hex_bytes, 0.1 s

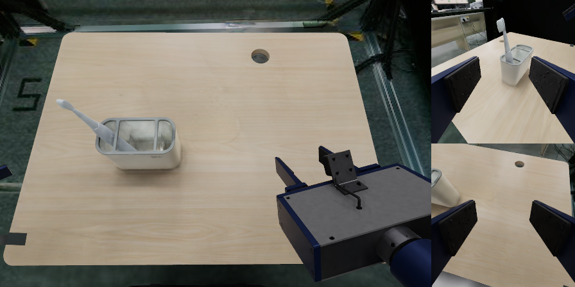R 134 377 123, -17 72 68, 97 -1 25, 62. L -334 379 132, 76 35 55, 59 0 -81, 56. Camera 579, 1 93 38, 100 -1 0

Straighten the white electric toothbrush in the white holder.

80080080080080080047D8178288207EB7F27F8574
